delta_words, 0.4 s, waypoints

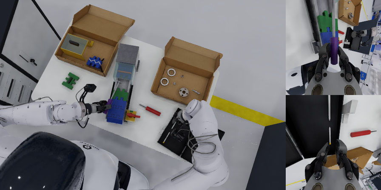R 196 1257 183, -29 95 -6, -83 -22 51, 20. L -171 1165 247, 74 62 26, 67 -71 -22, 24. Camera 1321, 1 97 25, 100 -1 0

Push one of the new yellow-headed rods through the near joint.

R right 0 L down 4 near 4 tipleft 1 close 17
